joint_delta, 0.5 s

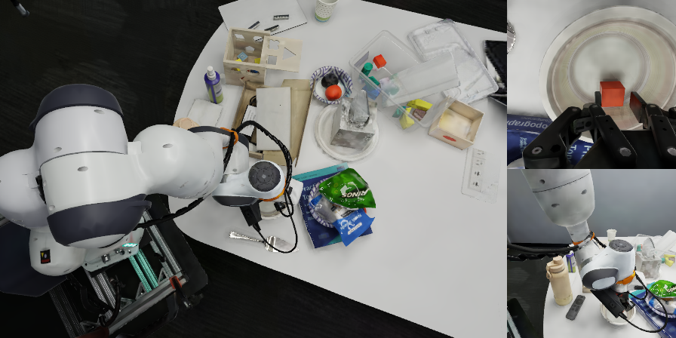R joints -30 19 10 -146 9 173 -23, 455 -158 48, 15 3 -99, 13 99 5, 40. Camera 280 -306 1076, 15 23 -96, 84 -55 0

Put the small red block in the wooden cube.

R493537508509502540492501
